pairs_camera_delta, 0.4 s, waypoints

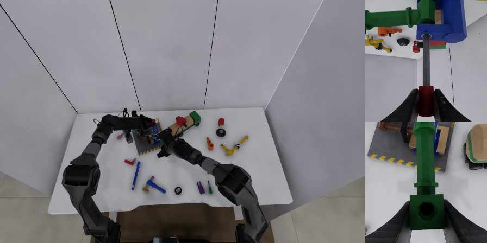R -75 131 1035, -30 12 95, 82 -48 32, 28. L -148 7 1000, 75 -2 66, -46 -74 49, 15. Camera 1071, -1 -56 -83

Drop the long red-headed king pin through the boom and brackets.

R: position x=+0 y=+0 z=+0 grip=-28 | L: position x=+0 y=+6 z=+10 rotation rx=+0.1 ry=+0.0 rz=+0.2 grip=-15
